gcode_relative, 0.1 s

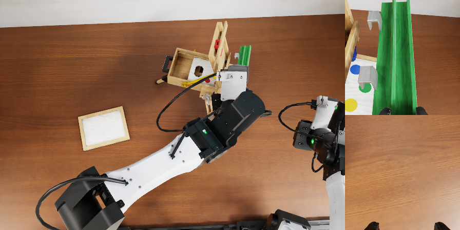R 254 -334 174, 55 -13 -83, -24 -97 0, 34. L 355 -157 243, 82 -39 -41, -26 -91 33, 16. Camera 27 32 896, 37 -2 -93, -5 -100 0

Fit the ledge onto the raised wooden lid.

T1 G91 G1 X0.0 Y0.0 Z0.0 A0.0 B0.0 C0.0 S34.1
T2 G91 G1 X-0.5 Y0.4 Z0.0 A0.0 B0.0 C0.0 S0.0
